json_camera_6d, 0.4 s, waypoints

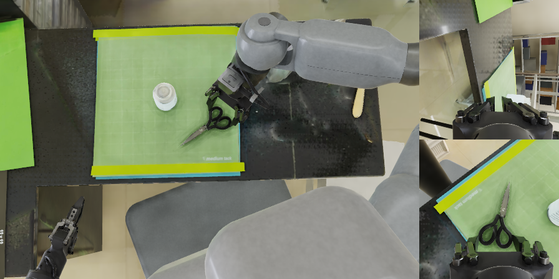R 26 -54 1218, -22 42 88, -78 -61 10, 61. L -283 137 1148, 29 -83 48, 11 -48 -87, 15. Camera 1215, 0 -17 -99
{"right": {"position": [0.026, -0.054, 1.218], "rotation": [-0.581, 0.669, -0.464, -0.784, -0.613, 0.098], "gripper": 0.061}, "left": {"position": [-0.283, 0.137, 1.148], "rotation": [-0.951, -0.304, 0.051, 0.105, -0.476, -0.873], "gripper": 0.015}}

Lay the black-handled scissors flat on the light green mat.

{"right": {"position": [0.025, -0.053, 1.225], "rotation": [-0.580, 0.671, -0.463, -0.786, -0.610, 0.100], "gripper": 0.073}, "left": {"position": [-0.283, 0.137, 1.148], "rotation": [-0.951, -0.304, 0.051, 0.105, -0.476, -0.873], "gripper": 0.015}}
